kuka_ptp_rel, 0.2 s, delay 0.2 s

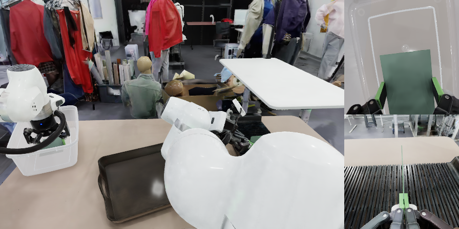R joints -80 -74 101 -107 14 101 103, 494 -271 72, 0 -89 -46, -100 0 1, 2. L joints 5 13 2 -128 6 155 -17, 598 476 21, 22 7 -97, 33 -94 1, 80. Camera -135 33 533, 89 -3 -46, -4 -100 0

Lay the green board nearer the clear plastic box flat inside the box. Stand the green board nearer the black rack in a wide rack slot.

R: GRIP(0.3)
L: PTP_REL {A1 -0.03, A2 0.47, A3 0.06, A4 -0.03, A5 0.03, A6 0.48, A7 -0.03}
L: GRIP(40.2)
